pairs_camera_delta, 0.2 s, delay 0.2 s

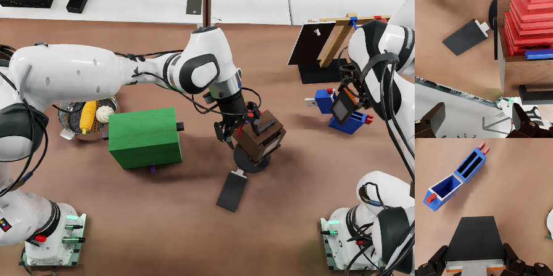R 449 -123 912, -5 46 89, 37 83 -41, 77. L 115 8 894, 33 77 54, 83 -52 22, 89. Camera 1105, 1 -42 -91

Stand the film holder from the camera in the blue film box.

R: position x=+27 y=-12 z=+17 rotation rx=-1.6 ry=-6.2 rz=-10.0 grip=-40 | L: position x=-44 y=+45 z=-8 rotation rx=+3.3 ry=+1.7 rz=+2.6 grip=+1
